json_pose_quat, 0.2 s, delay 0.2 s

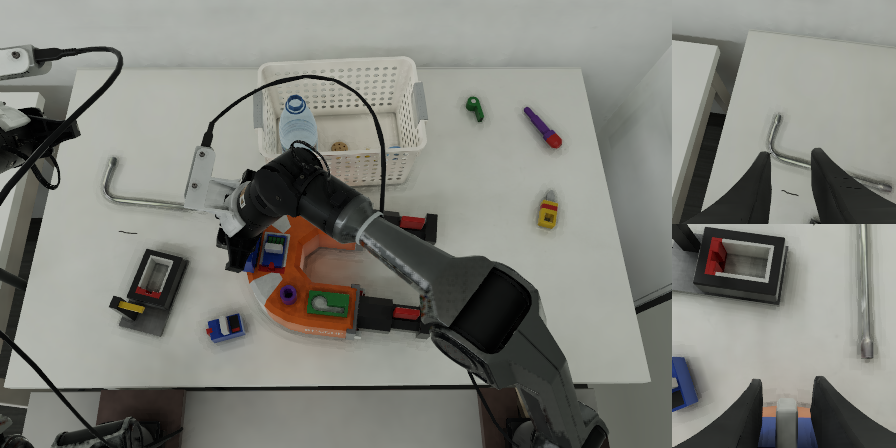R 290 152 127, 6 47 -88, 99 -13 -1, 25. L 356 359 304, 65 12 -75, 17 -98 0, 21. Camera 2 5 856, 39 -1 -92, -1 -100 1
{"right": {"position": [0.290, 0.152, 0.127], "rotation": [0.164, -0.729, -0.639, -0.183], "gripper": 0.025}, "left": {"position": [0.356, 0.359, 0.304], "rotation": [0.032, -0.931, -0.081, -0.354], "gripper": 0.021}}

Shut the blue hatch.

{"right": {"position": [0.290, 0.152, 0.128], "rotation": [0.163, -0.728, -0.639, -0.184], "gripper": 0.021}, "left": {"gripper": 0.022}}
